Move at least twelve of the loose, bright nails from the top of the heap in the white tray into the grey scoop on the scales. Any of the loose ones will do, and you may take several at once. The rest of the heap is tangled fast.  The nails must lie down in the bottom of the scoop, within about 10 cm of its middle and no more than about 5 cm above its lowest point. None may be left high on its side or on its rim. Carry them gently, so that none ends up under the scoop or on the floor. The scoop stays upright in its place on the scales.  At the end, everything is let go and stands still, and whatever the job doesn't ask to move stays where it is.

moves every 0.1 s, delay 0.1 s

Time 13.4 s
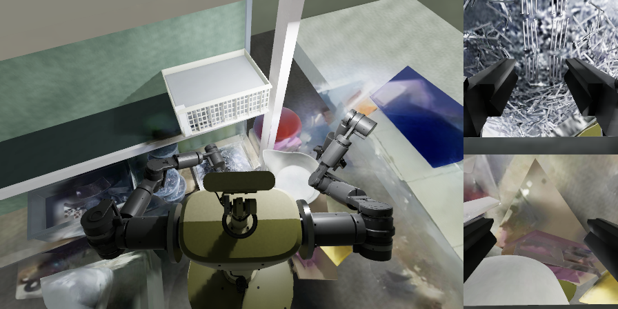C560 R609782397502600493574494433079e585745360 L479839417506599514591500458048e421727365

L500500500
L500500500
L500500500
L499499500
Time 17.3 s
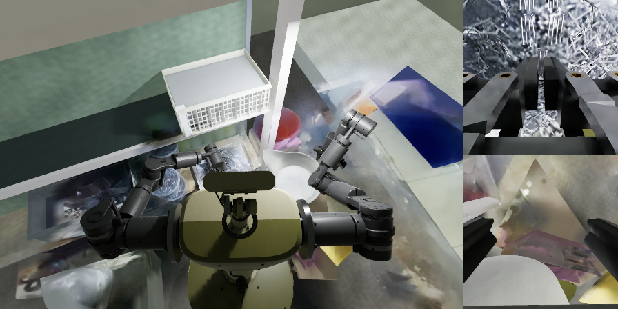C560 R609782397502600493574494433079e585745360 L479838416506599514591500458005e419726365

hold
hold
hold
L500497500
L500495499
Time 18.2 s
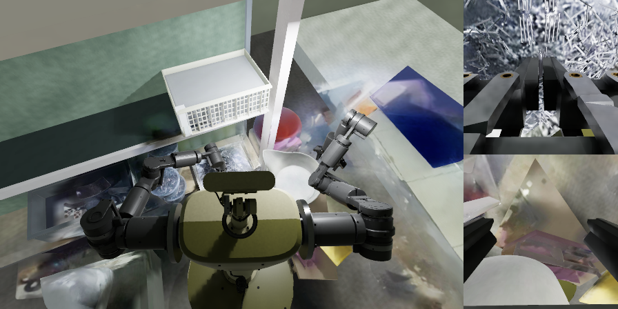C560 R609782397502600493574494433079e585745360 L479835415506599513591500458003e418725366

L499494500
L500494500
L500494500
L499494499
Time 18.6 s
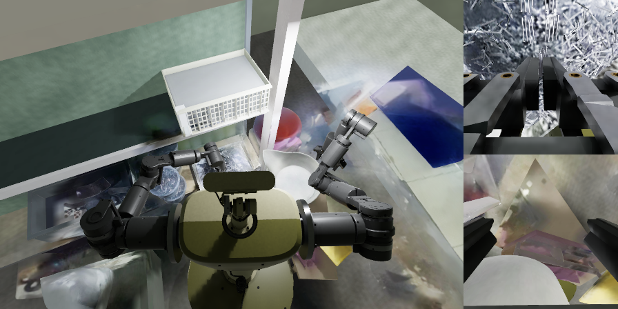C560 R609782397502600493574494433079e585745360 L479833415506599513591500458003e417724367

L499496500
hold
hold
hold
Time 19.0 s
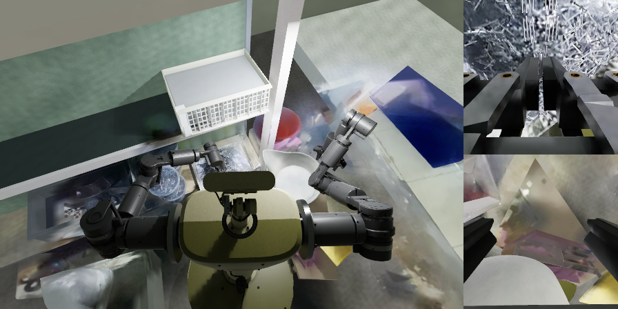C560 R609782397502600493574494433079e585745360 L479832415506599513591500458003e416723368

L500493499502500501497
L501486499504499503497
L502474499508498506497
L502465499510498508497
L508454500511500508497
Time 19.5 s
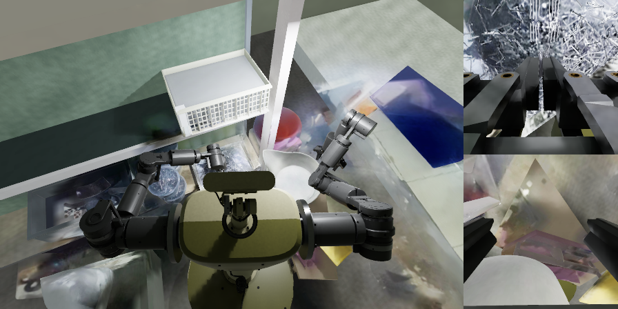C560 R609782397502600493574494433079e585745360 L479824414500598521592509461003e417718369

L513447499511501508497
L521446500507506506497
L526448500503509503497
L532452500500510499497
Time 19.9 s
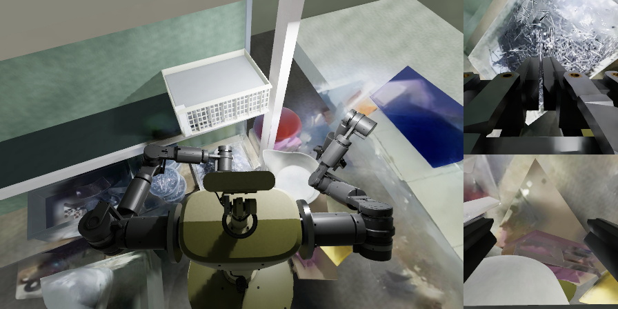C560 R609782397502600493574494433079e585745360 L485803414491594533588523458003e424707371

L536455500497513496497
L539458498496514494497
L541460497495514493497
L543462494495514491497
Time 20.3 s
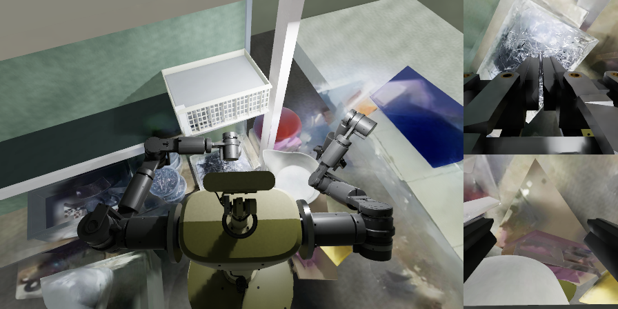C560 R609782397502600493574494433079e585745360 L500784414503596529579516441003e428697371

L544463492496514489497
L544464489499513488497
L543464487500511488497
L542465483503509487497
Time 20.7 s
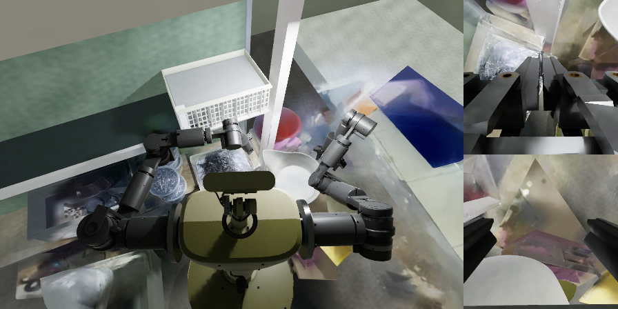C560 R609782397502600493574494433079e585745360 L519769410523594523567502426003e429692371

L542465479505507485497e490488503
L539466476508505485497e489488503
L537466477510503485497
L533471478510503487497
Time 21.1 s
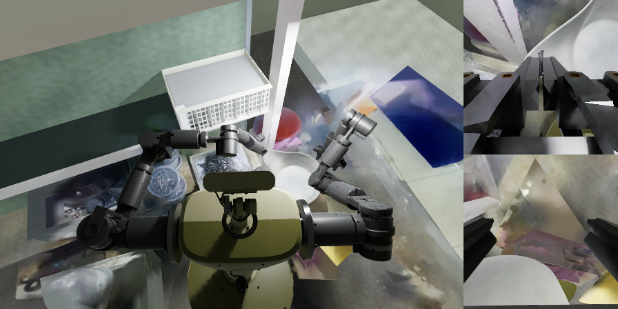C560 R609782397502600493574494433079e585745360 L536754401545585528560495420003e427688372

L527475480508502488497
L519482485506501491497
L514487489505501494497e501496499
L507494495503501497497e501494499
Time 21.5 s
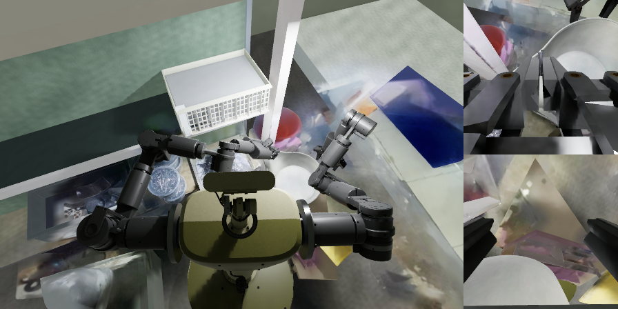C560 R609782397502600493574494433079e585745360 L547744394558573536557495418003e426689372

L502498499
hold
hold
hold
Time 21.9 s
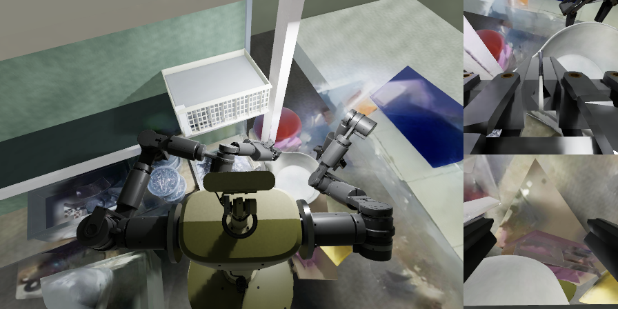C560 R609782397502600493574494433079e585745360 L548744393559572537557495418003e427689372

L504504500500501500497e502504500
L513516500501506499497e504518499
L524531499502511498497e505536498
L532546494503515497497e509551494
L535555489505517497497e510559488
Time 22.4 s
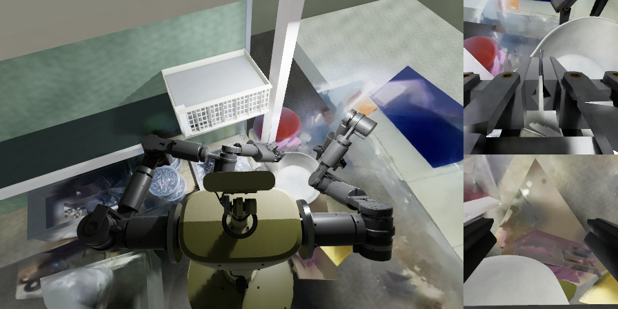C560 R609782397502600493574494433079e585745360 L555752393565569532546498411003e428698371

L534560483507518497497e511562482
L531559476508517496497e510559478
L526553474508515496497e508550476
L519541475507512497497e507538479
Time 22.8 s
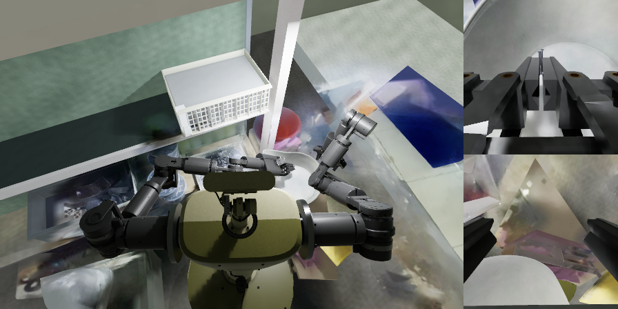C560 R609782397502600493574494433079e585745360 L568776387575563522522508403003e432721364

L511525482504507498497e504523486
L504510492e502509494
L501502499
hold
